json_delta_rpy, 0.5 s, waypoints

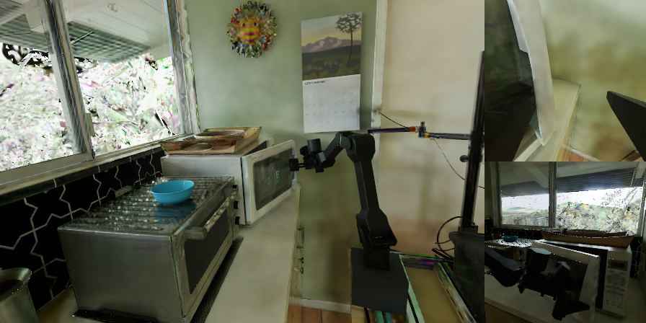R 286 -485 180, 45 -85 -28, -88 -47 0, 86. Camera 103 754 499, 38 -90 -22, -92 -37 -7

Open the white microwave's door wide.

{"arm": {"position": {"x": -29.8, "y": 12.4, "z": -0.2}, "rotation": {"roll": 2.8, "pitch": 1.5, "yaw": -0.8}}}
